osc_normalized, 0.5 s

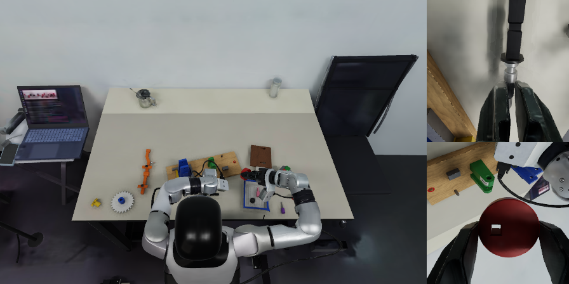R 274 -171 200, 42 72 -55, -38 69 61, 48. L 263 -3 30, -4 12 -99, -100 -3 3, 6. Camera -180 -18 1068, 57 -2 -82, 0 -100 2

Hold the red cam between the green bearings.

[0.030, -0.022, 0.073, 0.002, -0.147, 0.150, 0.90, -0.002, 0.000, -0.003, 0.000, 0.000, 0.000, 1.00]
